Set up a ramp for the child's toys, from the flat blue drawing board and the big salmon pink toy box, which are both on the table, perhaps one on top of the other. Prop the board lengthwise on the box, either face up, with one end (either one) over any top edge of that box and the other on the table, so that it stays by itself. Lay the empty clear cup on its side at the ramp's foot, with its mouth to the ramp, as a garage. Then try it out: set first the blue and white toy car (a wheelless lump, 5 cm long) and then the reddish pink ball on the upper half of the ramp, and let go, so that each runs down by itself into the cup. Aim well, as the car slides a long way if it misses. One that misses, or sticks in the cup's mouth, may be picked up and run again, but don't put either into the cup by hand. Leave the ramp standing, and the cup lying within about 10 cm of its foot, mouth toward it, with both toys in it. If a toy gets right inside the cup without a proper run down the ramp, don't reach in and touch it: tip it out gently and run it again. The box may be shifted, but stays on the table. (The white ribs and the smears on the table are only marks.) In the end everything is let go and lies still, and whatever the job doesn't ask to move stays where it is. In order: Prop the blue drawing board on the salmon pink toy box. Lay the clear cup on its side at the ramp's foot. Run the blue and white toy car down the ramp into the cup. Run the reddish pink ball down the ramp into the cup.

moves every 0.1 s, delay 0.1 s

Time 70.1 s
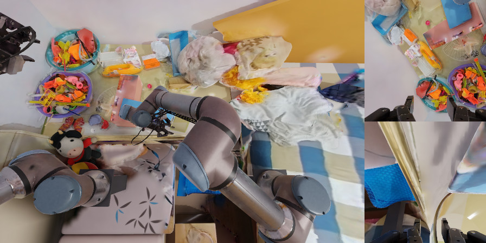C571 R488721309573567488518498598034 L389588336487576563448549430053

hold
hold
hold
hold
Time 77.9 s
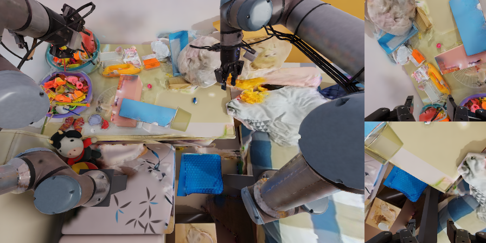C571 R553644340518584449586512550050 L419599356498584554453547425053

L586551542490500491500
L600567545488500490500
L610583544486499489500
L590570535489499491500
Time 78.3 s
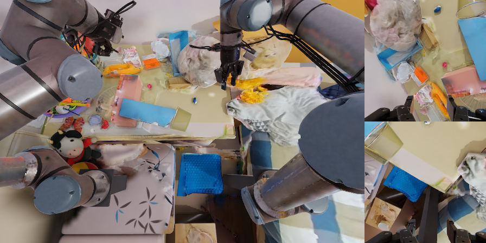C571 R553644340518584449586512550050 L442612367506589546457544421053

L602588534486499490500
L575567523490499493500
L588587522487499492500
L597607519485498491500
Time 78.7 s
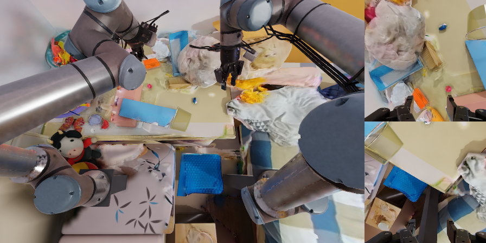C571 R553644340518584449586512550050 L464631376513592536461538416053

L580590514488499493500
L587608509486498492500
L563581505489499494500
L570599500487498494500
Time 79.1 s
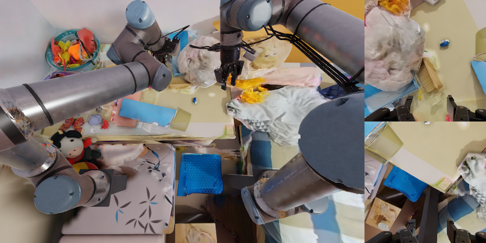C571 R553644340518584449586512550050 L485654380518595526464531412053

L574614494485498494500
L560594493488498495500
L561607487487498495500
L558612482487497495500
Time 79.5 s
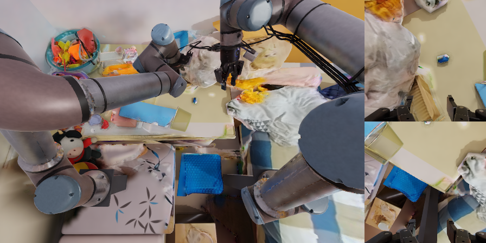C571 R553644340518584449586512550050 L501678379523596516467523408053

L545589484489498496500
L543594480489498496500
L538591478489498497500
L534589476489498497500
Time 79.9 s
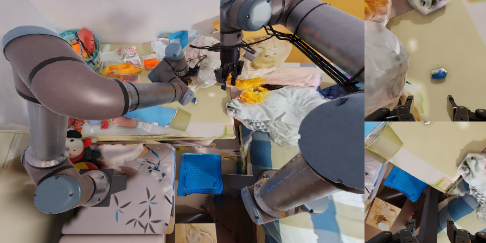C571 R553644340518584449586512550050 L513701375526596507470515406053

L528579477490498498500
L521561481493498498500
L513540487495499499500
L508524492
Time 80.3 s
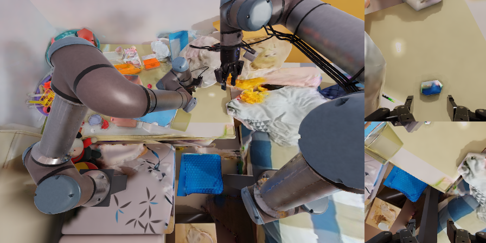C571 R553644340518584449586512550050 L520720370528596500471508405053

L504512496
L503506498
L502503499
L501502499
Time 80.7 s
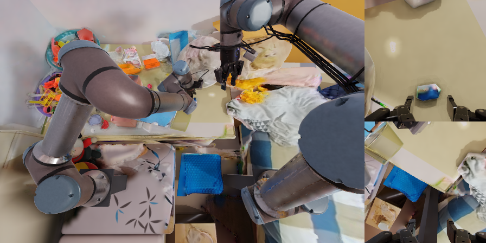C571 R553644340518584449586512550050 L521725369528596498472506404053

hold
hold
hold
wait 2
L502505500500500500519
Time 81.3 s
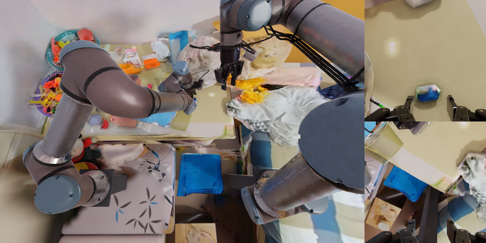C571 R553644340518584449586512550050 L522725369528596498472506404053

L504511500500501500519
L506516500500502500519
L507519500500502500519
L507520500500503500507
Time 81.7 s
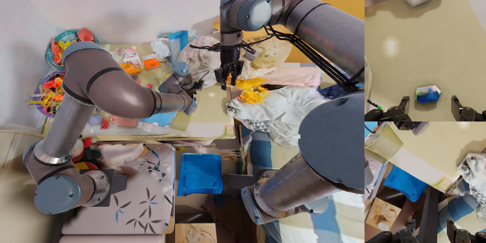C571 R553644340518584449586512550050 L522727369528596498471506404069

L507519500
L507518500
L506516500500502500500
L506515500
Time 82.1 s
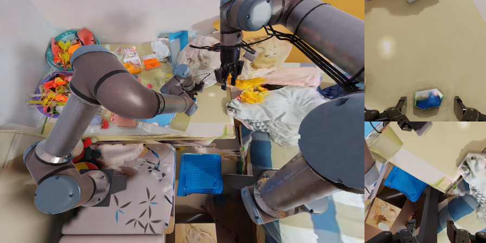C571 R553644340518584449586512550050 L524732369528596497469506405072

L504511500
L503507501500502500460
L502504501500501500460
L501502501500501500460
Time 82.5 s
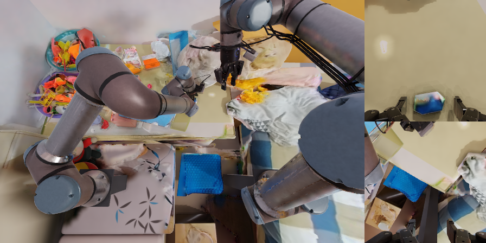C571 R553644340518584449586512550050 L525735369528596497468506405072

hold
L500500500500500500460
L500500500500500500460
L499500500500500500460
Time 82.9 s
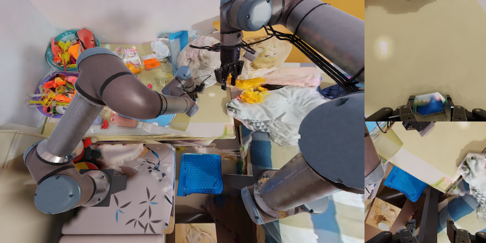C571 R553644340518584449586512550050 L525735369528596497468506406047

L499500500500500500460
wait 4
L500494500
L500488500
L500482500
L501476501
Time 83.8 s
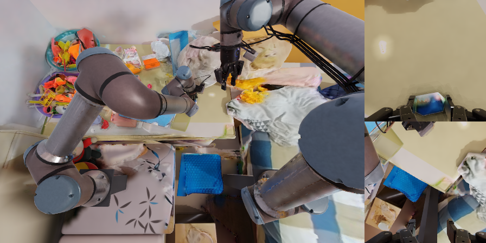C571 R553644340518584449586512550050 L525735368528596496468506406047

L501475501
L501481501
L501486501
L501491501
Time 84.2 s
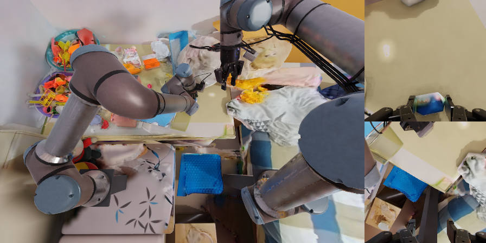C571 R553644340518584449586512550050 L525730368528596496468506406047

L501494501
L502495501
L501497501
L501498501
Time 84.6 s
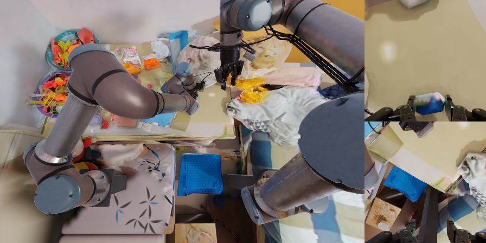C571 R553644340518584449586512550050 L525728368528596496468506406047

hold
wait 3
L496498500
L481491501501498502490
L459481500502496505490
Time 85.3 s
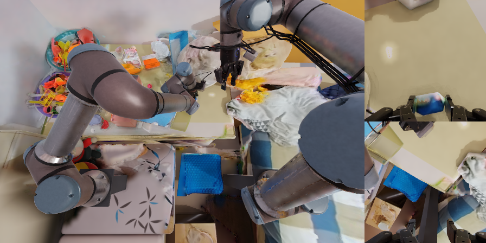C571 R553644340518584449586512550050 L525728369528596497468506406047

L431469499503494508490
L403458494503491510490
L376450487503490513490
L397459487503491511490
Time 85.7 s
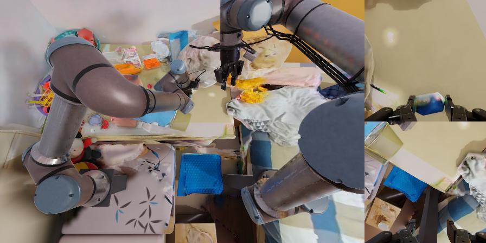C571 R553644340518584449586512550050 L511721369523597500472507404047

L382457479503490512490
L368457468503490513490
L392466472502492511490
L377465461502491512490
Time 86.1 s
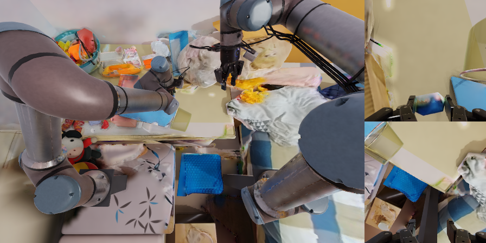C571 R553644340518584449586512550050 L483710364513599504479507402047

L369467451502490514490
L394475459502492511490
L386476450502492512490
L387479445502492512490
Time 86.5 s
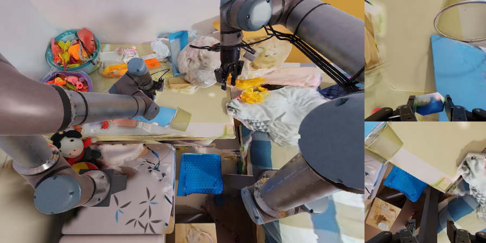C571 R553644340518584449586512550050 L454702354502600506486507401047

L388481441501492512490
L398485444501493511490
L421490454501494508490
L447495468500496506490
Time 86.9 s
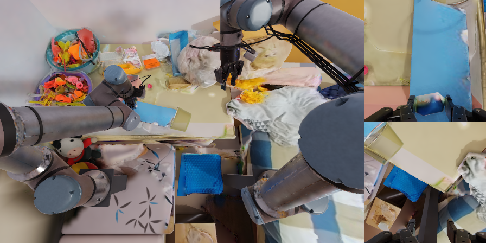C571 R553644340518584449586512550050 L428697342492599508491507401047

L469498480500498503490
L483499489
L492500494
L496500497
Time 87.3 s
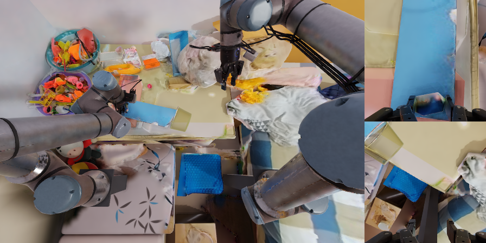C571 R553644340518584449586512550050 L419696336489599508494507400047

L498501498
L498501499
hold
hold
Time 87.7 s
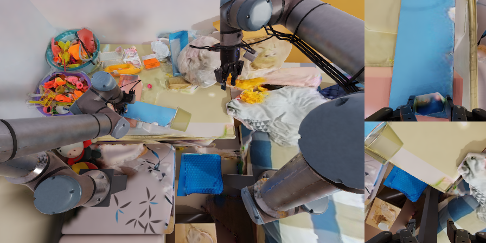C571 R553644340518584449586512550050 L418696335489599508493507400047

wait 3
L499505501
L497509500
L496512500
L495513500
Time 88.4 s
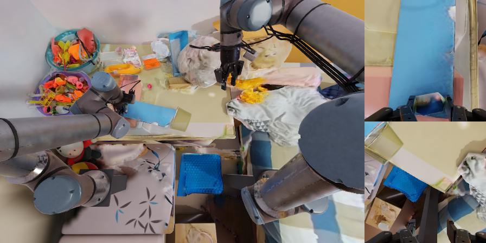C571 R553644340518584449586512550050 L418697335489599508493507400047

L495513500
L496510500
L497507500500500500520
L498504500500500500520
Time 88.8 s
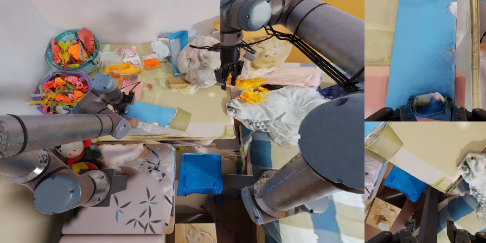C571 R553644340518584449586512550050 L416700335489599508493507400047

L499503500500500500520
L499501499500500500520
L499501499500500500518
hold
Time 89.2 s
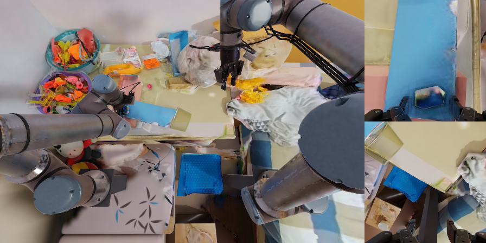C571 R553644340518584449586512550050 L416700335489599508493507400066

hold
hold
hold
hold
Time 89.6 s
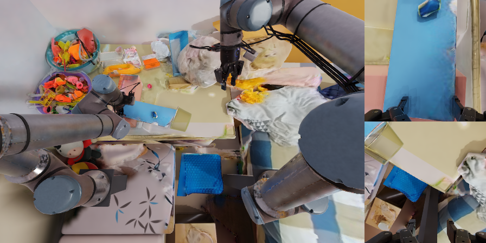C571 R553644340518584449586512550050 L416701335489599508493507400067

hold
hold
hold
L501494501
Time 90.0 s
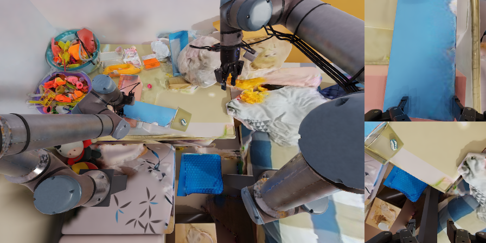C571 R553644340518584449586512550050 L416701335489599508493507400067

L501488501
L501482501
L501477501
L501477501
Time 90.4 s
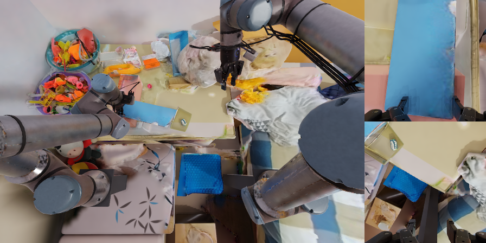C571 R553644340518584449586512550050 L416699335489599508493507400067

L500482500
L500488500
L500493500
L501496501
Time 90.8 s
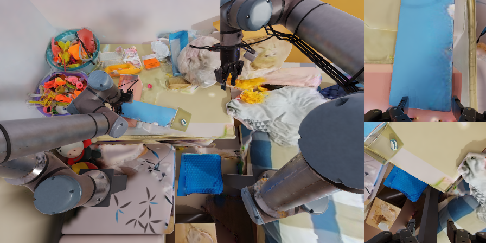C571 R553644340518584449586512550050 L416694335489599508493507400067

L501498501
L501499501
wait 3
L502500504
L507502514499499502500
L514505530499498504500
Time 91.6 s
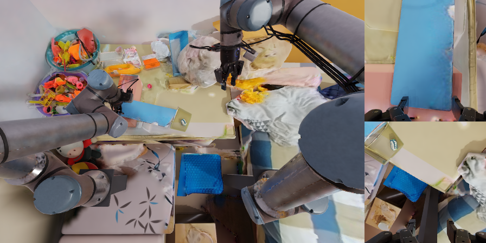C571 R553644340518584449586512550050 L416693336489599508493507400067

L522510548498497507500
L531516566498497510500
L538523581497497512500
L543531592497496513500
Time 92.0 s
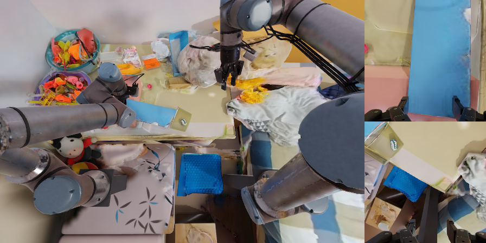C571 R553644340518584449586512550050 L421695346484598506495506400067

L546540597497496514500
L547547599497496515500
L545554595497497516500
L542558588497497515500
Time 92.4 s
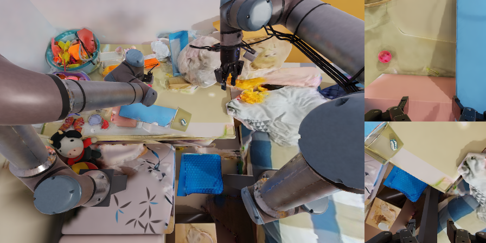C571 R553644340518584449586512550050 L432703369473596503498503400067

L536559578497498514500
L530556566498498513500
L523549552498498511500
L516538537499499508500
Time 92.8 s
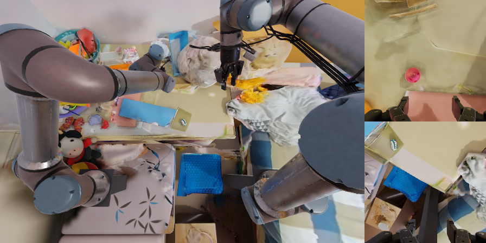C571 R553644340518584449586512550050 L441716389461592501500501400067

L510526522499499505500
L505516512499500503500
L502510505
L501506502
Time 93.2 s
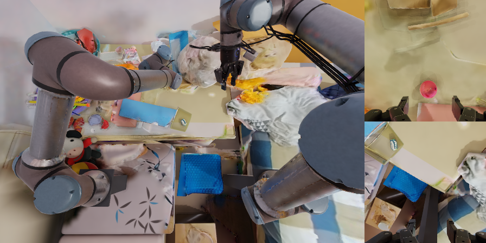C571 R553644340518584449586512550050 L444723396457590500501500400067

L500504500
L500503500
L500503499
L500502499
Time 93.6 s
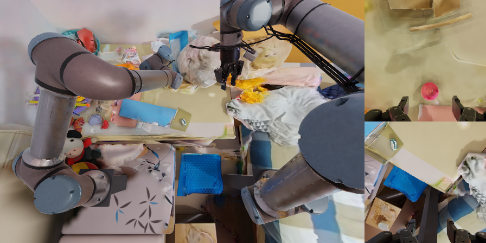C571 R553644340518584449586512550050 L444724397456590499501500400067

hold
hold
hold
hold
L498505500500500500490
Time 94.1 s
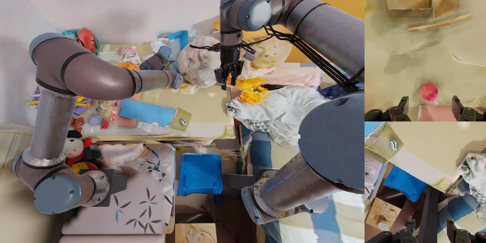C571 R553644340518584449586512550050 L444724397456590499501499400067

L496511500500500500490
L494516500500500500490
L493519500
L492520500
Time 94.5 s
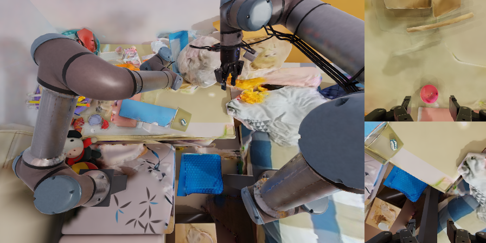C571 R553644340518584449586512550050 L444726396456590499500499400058

L492519500
L493518500
L493516500
L494513500
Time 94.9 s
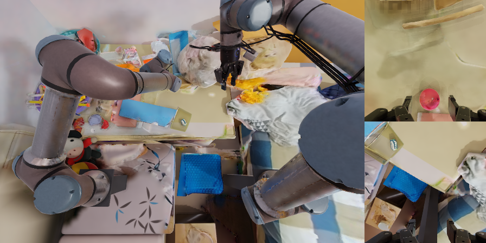C571 R553644340518584449586512550050 L442731396456590499500499400057

L496509500500499500460
L497506500500499500460
L498503500500500500460
L499502500
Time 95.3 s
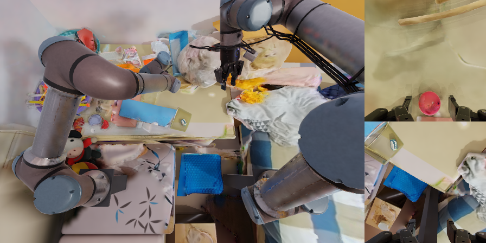C571 R553644340518584449586512550050 L441733396456590499500499400051

L499501501501500500460
L499501501500500500467
L499501500500500500467
L499500500500500500467
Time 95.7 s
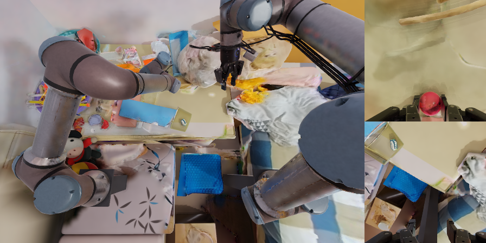C571 R553644340518584449586512550050 L441733396456590500500500400033

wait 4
L499494499
L499488499
L499482499
L500477500
L501476501
L501481501
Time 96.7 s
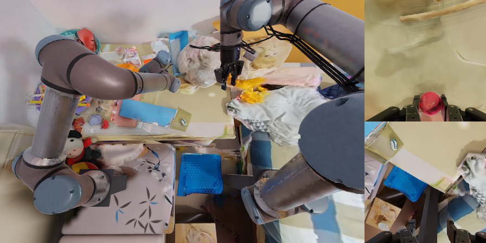C571 R553644340518584449586512550050 L441731396456590499500499400033

L501486501
L500491501
L500494500
L500496500
